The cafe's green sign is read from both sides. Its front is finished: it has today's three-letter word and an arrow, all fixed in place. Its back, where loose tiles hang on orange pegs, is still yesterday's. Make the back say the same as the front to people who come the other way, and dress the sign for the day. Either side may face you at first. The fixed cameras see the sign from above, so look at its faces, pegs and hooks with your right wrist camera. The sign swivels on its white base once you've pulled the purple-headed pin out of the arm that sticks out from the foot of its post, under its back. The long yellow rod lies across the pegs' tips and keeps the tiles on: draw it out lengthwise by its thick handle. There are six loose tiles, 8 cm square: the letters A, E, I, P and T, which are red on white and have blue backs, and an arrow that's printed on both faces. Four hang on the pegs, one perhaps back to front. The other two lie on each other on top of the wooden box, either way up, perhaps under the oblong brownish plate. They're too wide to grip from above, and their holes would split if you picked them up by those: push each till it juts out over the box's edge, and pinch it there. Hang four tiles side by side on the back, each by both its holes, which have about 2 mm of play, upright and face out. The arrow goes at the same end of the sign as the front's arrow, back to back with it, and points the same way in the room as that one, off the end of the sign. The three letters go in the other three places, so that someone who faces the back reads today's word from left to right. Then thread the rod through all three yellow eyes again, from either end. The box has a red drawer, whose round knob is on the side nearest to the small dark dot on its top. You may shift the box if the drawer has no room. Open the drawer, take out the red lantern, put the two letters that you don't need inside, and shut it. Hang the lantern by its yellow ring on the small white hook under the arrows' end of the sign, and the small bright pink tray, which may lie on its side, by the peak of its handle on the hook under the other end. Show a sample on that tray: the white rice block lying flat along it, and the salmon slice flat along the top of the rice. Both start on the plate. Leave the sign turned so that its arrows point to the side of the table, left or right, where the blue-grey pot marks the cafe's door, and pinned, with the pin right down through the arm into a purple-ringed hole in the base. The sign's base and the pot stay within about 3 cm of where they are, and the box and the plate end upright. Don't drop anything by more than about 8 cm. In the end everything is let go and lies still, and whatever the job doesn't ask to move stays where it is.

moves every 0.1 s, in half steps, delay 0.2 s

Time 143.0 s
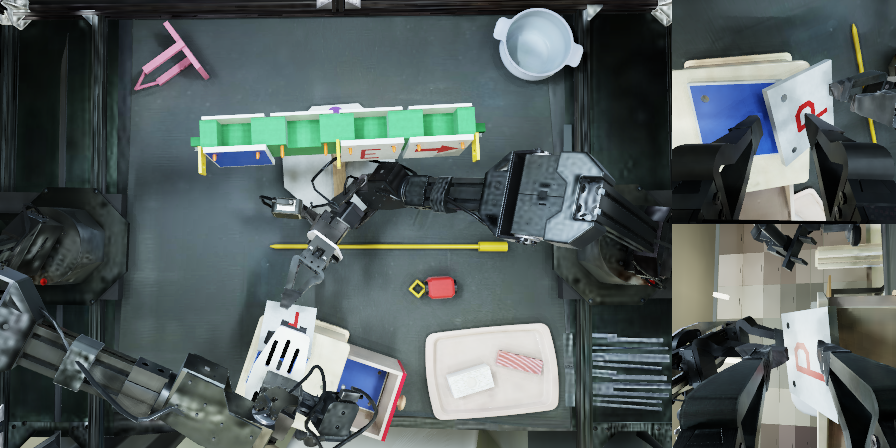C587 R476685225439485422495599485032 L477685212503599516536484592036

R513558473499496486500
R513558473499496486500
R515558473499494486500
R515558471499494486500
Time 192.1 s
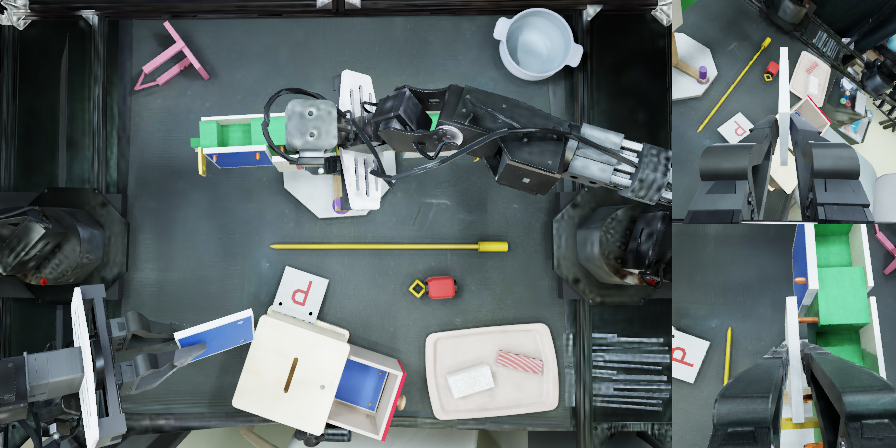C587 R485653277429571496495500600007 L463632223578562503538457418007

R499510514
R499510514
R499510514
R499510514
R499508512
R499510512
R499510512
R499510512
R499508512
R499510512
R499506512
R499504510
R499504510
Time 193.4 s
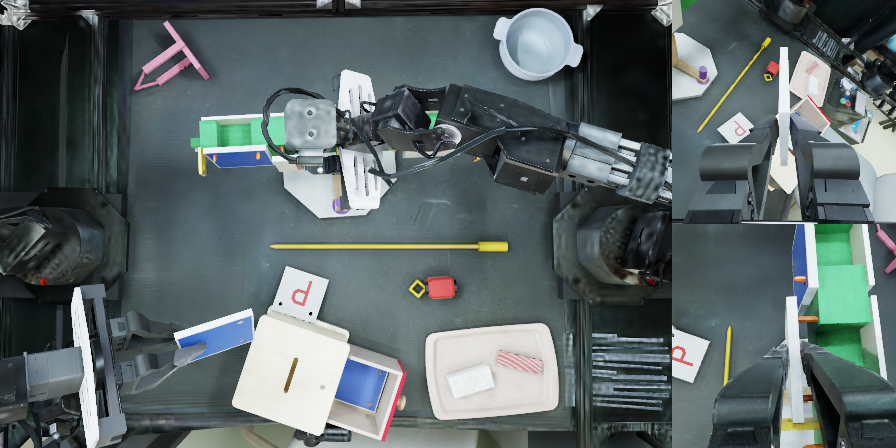C587 R485653277430571496495500600007 L463632223578562503538457418007

R499502508
R499500508
R499500508
R499500506
hold
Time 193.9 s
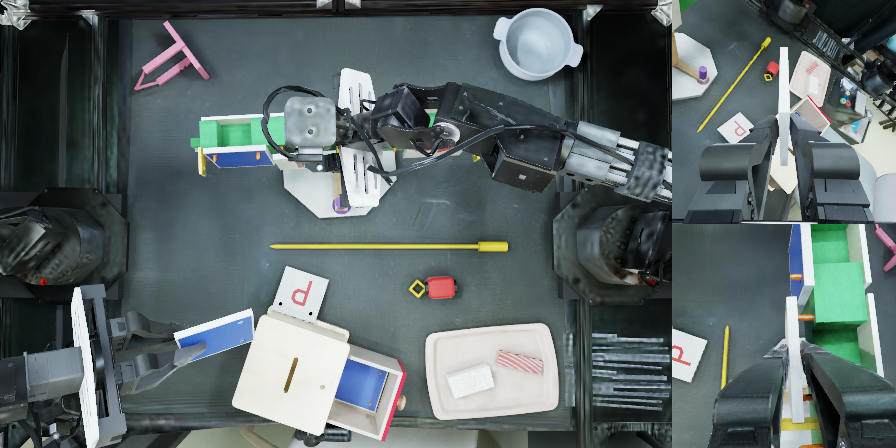C587 R485654278430571497495500600007 L463632223578562503538457418007

hold
R500500504
R500500504
hold
R499500508 L539502512520496500494
R499500512 L578506524538492498494
R499500512498500500494 L603502537549492497494
R499500514 L611498540549492497494
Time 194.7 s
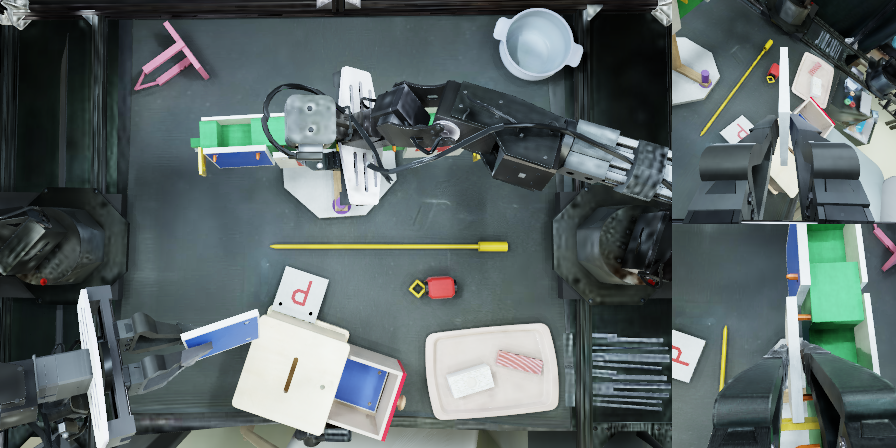C587 R485654278430571497495500600007 L467633224578562508539463415007

R499500510 L611496540549494497494
R499500506 L611496538549498497494
R500498502500500502526 L572492526530500497494
R500500502500498500526 L533486513513500495494
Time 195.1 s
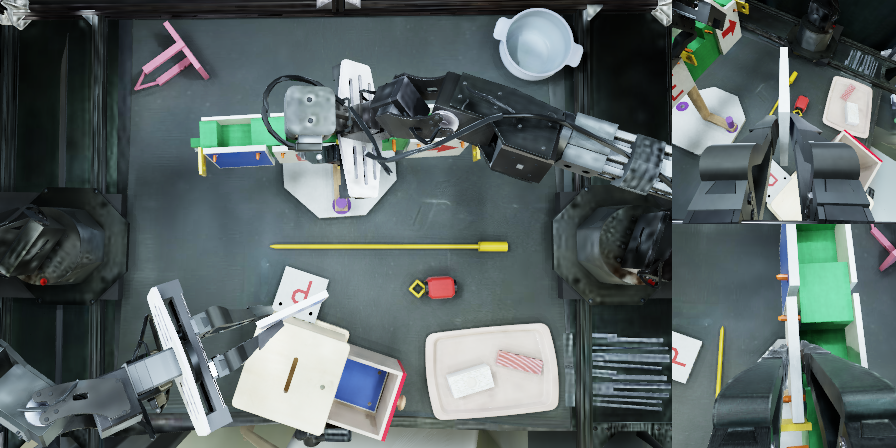C587 R485654280430571496496501600007 L483636229577558527542487410007

R498498498500500500518 L510482505
R497500492 L504482500
R495500487 L502482500
R495500487 L502482500
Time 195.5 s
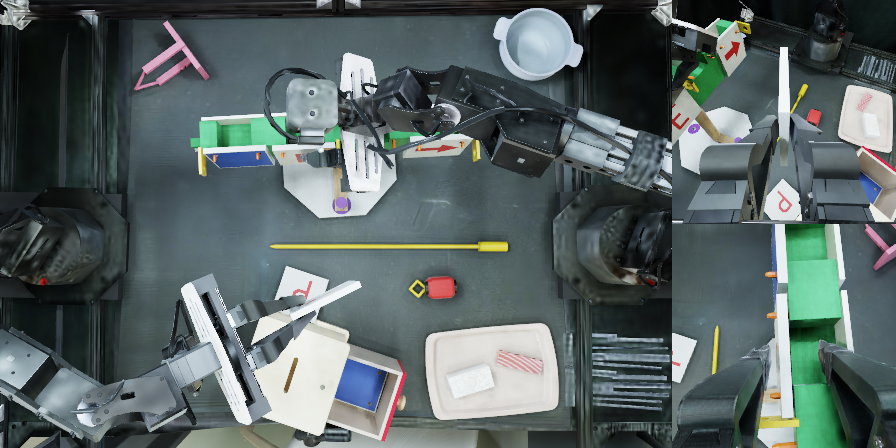C587 R486654282430571497496500600031 L492637232577554535542499409007

R495498487 L502482500
R495498487 L502482502
R495498485 L502484502
R508476485 L502482502
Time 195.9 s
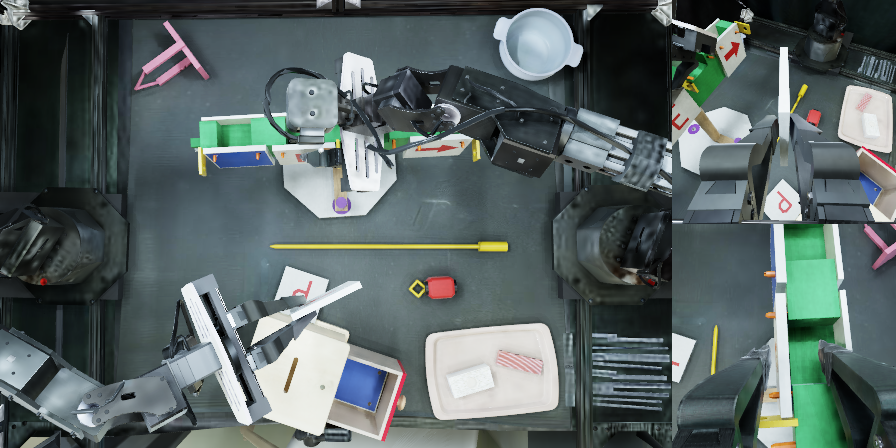C587 R486654282430571498496500600031 L492637232577554535542499409007

R522452486 L502482500
R528438481488506503500 L500482500
R529434477477516506500 L500484500
R524448466463530504500 L500484500
R518458458451538503500 L500484502
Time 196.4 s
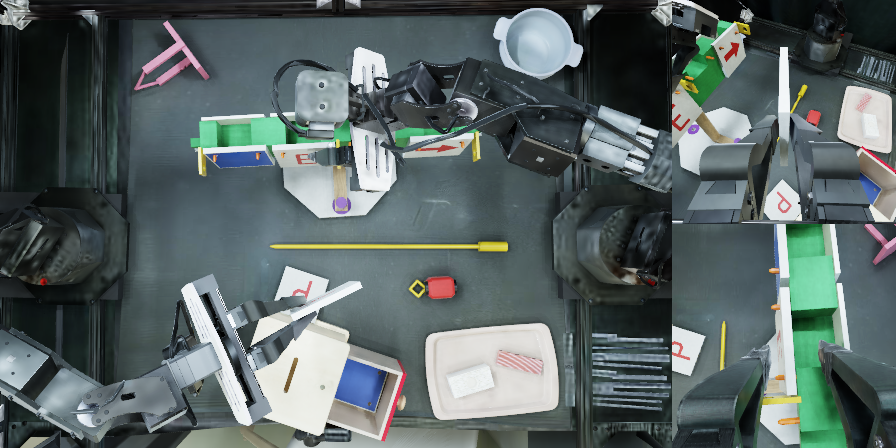C587 R489649281430572496499504600031 L492637232577554535542499409007

R519472452446542500500 L500484502
R522482446444542500500 L502484502
R522492442444540498500 L500484502
R520492442444538496500 L502484502
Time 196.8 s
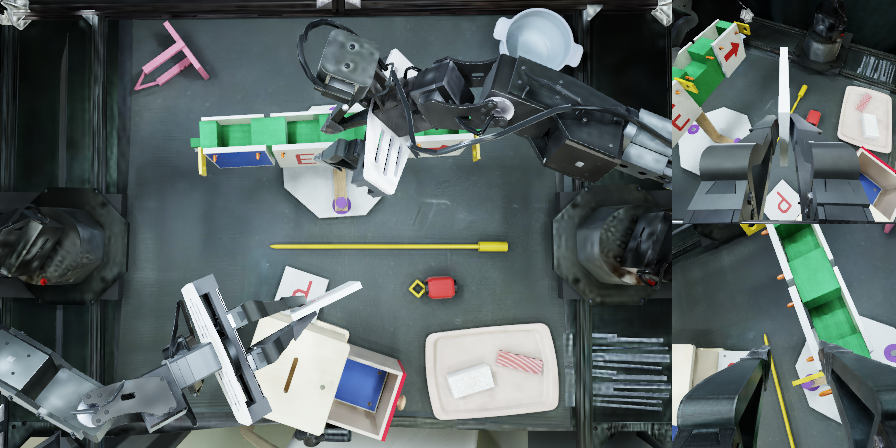C587 R493642279428569495522529593031 L492637232577554535542499409007

R520496442442538494500 L500484500
R522498442442538494500 L500484500
R522502442443536492500 L500484502
R522504444443536490500 L502484502
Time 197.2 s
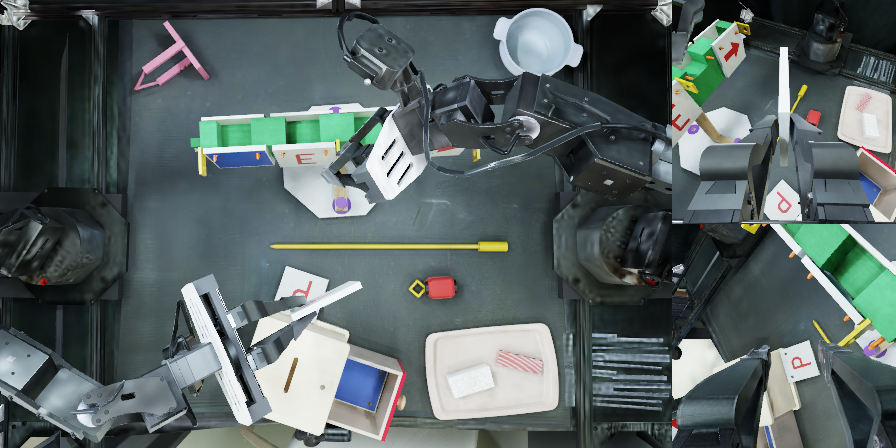C587 R496640272427568492547558566031 L492637232577554535542499409007

R522506444443536490500 L502484502
R524504444443534488500 L500486502
R524506444443534488500 L500488500
R524506446443536486500 L500488500
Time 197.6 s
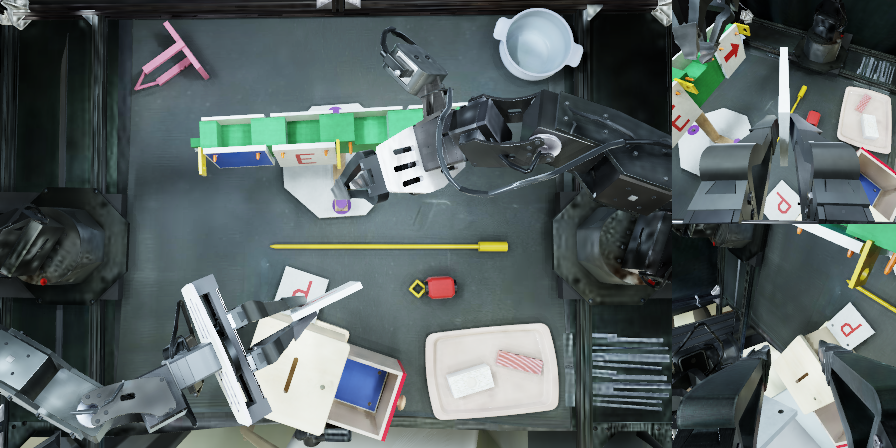C587 R500639266427567487563574525031 L492637232577553535542499409007

R524506446443534486500 L500488502
R524508446443534484500 L500488502
R526512446444534482500 L500488502
R526512444444534482500 L500488500
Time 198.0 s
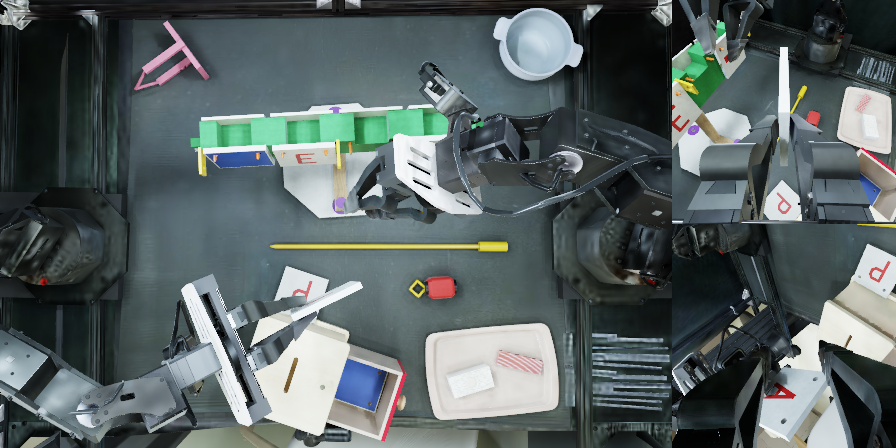C587 R504638258427566481568569475031 L492637232577553535542499409007

R526510444444532482500 L500490500
R526512446442532482500 L498492502
R527512449442534480500 L498496502
R527512449442534478500 L498496502
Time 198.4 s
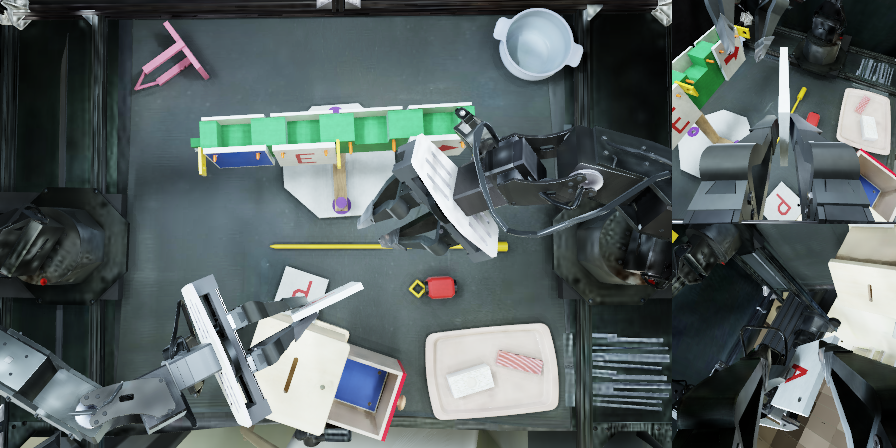C587 R507637252427564476562547437031 L492636232578553535542499409007

R527514449442532478500 L498494502
R527514449442532476500 L498496502
R518514462461518484500 L498496502
R511516471483502490500 L498496502
